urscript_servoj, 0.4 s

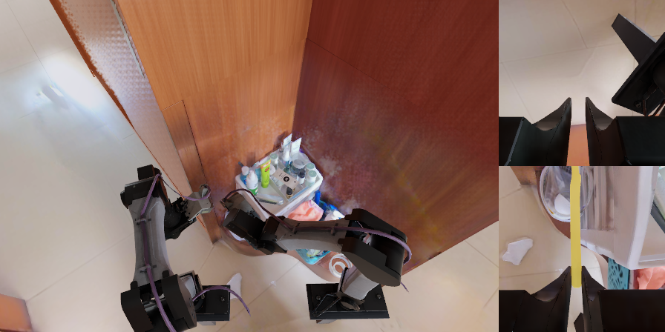R joints 65 92 49 -14 28 17, 210 51 286, 63 23 -74, 56 -80 23, 10. L joints 18 66 59 -82 15 80, 159 271 382, 10 -23 -97, -89 -46 1, 13. Camera -146 43 1160, 57 1 -82, -1 -100 -2
servoj([1.1286, 1.6056, 0.8494, -0.2482, 0.4901, 0.2914]) # right
rq_move(227) # right
servoj([0.3086, 1.1537, 1.0353, -1.4264, 0.2554, 1.4028]) # left
rq_move(216) # left

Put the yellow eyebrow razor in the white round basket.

servoj([1.1110, 1.8738, 0.8489, 0.0116, 0.4977, 0.2960]) # right
rq_move(255) # right
rq_move(219) # left
